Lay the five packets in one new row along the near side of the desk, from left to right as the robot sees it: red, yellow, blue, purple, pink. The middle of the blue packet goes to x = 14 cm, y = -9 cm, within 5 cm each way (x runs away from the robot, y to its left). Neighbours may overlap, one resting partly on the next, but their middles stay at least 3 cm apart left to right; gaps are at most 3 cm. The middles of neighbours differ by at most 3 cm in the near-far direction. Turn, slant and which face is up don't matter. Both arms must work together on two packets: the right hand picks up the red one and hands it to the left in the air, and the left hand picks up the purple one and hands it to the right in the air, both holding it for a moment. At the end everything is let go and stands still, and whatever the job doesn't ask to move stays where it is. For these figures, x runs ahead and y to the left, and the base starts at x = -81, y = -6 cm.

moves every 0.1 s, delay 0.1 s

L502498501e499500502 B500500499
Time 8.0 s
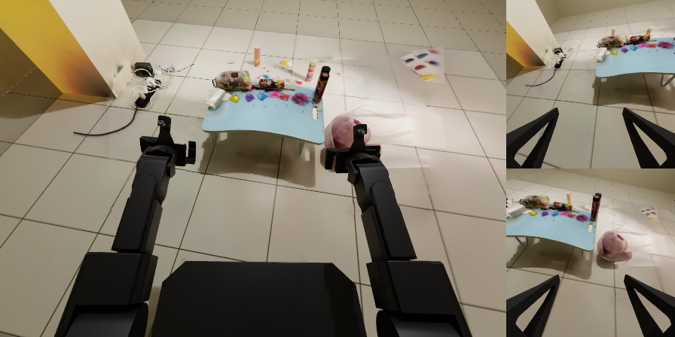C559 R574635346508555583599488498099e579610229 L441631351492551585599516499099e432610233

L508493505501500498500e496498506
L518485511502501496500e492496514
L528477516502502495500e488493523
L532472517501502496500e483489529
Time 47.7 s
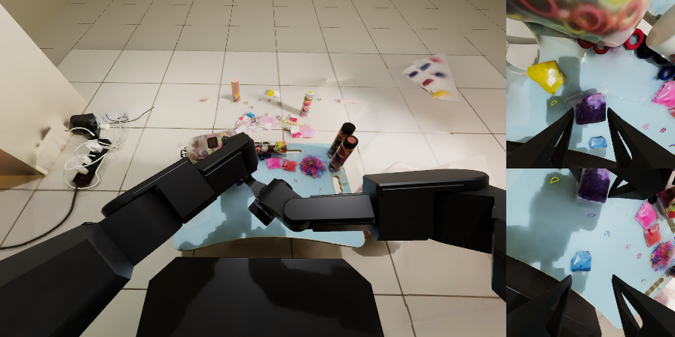C560 R512647303501596528568479570061e583578286 L489657331500600500588500547051e445590281

R492495496518489516500 L510470499502515501500
R494501493516490516500 L509473498502516502500
R498504494516491515500 L510472501503517501500
R499504497518491513500 L507476504504513501500
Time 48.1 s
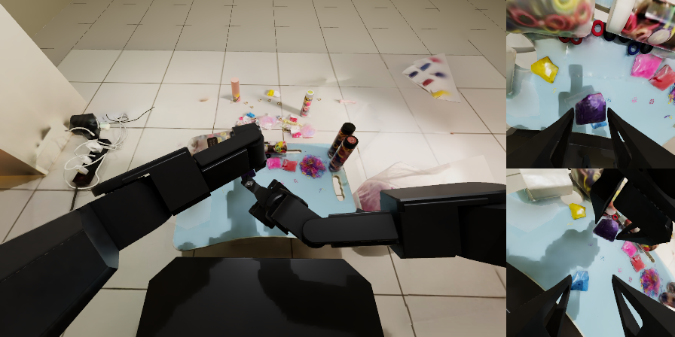C560 R507640307469576557562471573061e591580279 L497645330500600500597500526051e442583287

R500505498518491511500 L502483503503508501500
R500508500520493505500 L497493501501504501500e493487510
R502510503523495501500 L492498502e492488508
R499511502522497494495 L489498506502501502500
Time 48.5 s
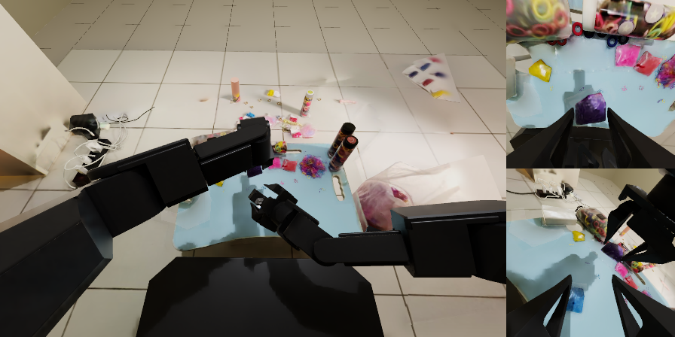C560 R504637308451549572559458569061e595583274 L501639329501600501599498516051e442579291

R497511502522500487495 L491499504
R488507500519502484494 L492500502
R487507500516504481494 L492500501
R489505501515505480494 L493500502
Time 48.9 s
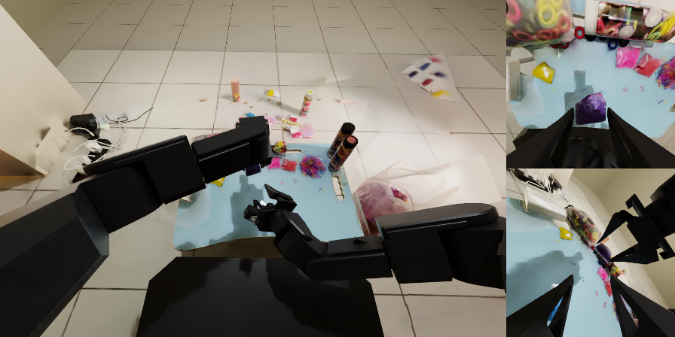C560 R505638309461535585549429551054e588587274 L499639330501600502599499515051e441577293

R491503505515507479494 L497500502e497494505
R491501507515507479494 Le499493506
R489501506515507480494 L499498502
R490501509515506481494
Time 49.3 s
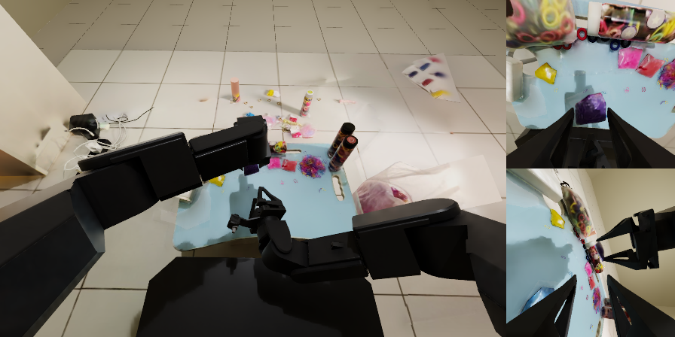C560 R504638309480526594529409531045e577590276 L499638331500600502599499515051e440575294

R490501512516505481494 L499503498
R490499518517500485494e485509494 L499503498
R490500524517497489494e490508493 L500502498
R500503525513500494495 L501502498
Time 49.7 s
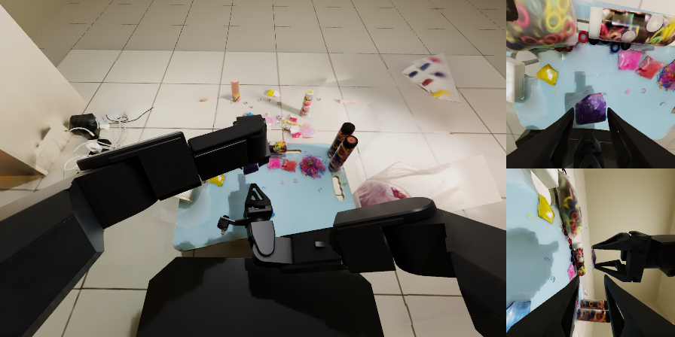C560 R500637314486507599507401508036e570591277 L498638331500600503599500515051e440575294

R497506518510498495500
R495502510506498498500
R494501504e496505495
R494501500e498505494
